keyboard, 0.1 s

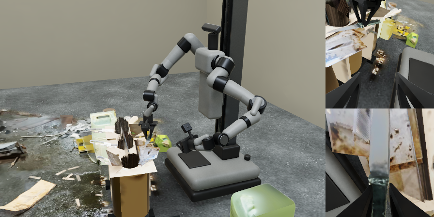R -82 802 1713, 1 99 -10, -99 3 12, 21. L 98 758 1551, -53 31 79, 79 -14 59, 46. Camera 854, 0 34 94, 100 0 0

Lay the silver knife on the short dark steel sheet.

R> a3 w7 q1 x13 L> a2 f1 i2 q1 x1
